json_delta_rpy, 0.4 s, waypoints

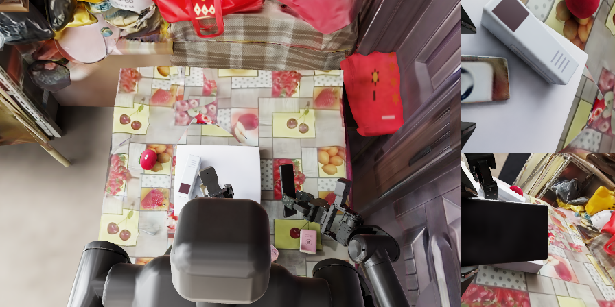R 310 -195 150, 50 76 -41, 35 -61 -71, 75. L 316 59 87, 48 24 -85, 45 -89 0, 91. Camera 24 -21 1380, 32 2 -95, 7 -100 0

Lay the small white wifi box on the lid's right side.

{"right": {"position": {"x": 0.1, "y": 0.0, "z": 0.0}, "grip": 0.32}, "left": {"position": {"x": 1.1, "y": -5.8, "z": -17.4}, "rotation": {"roll": 0.3, "pitch": -0.1, "yaw": 1.2}, "grip": 0.86}}
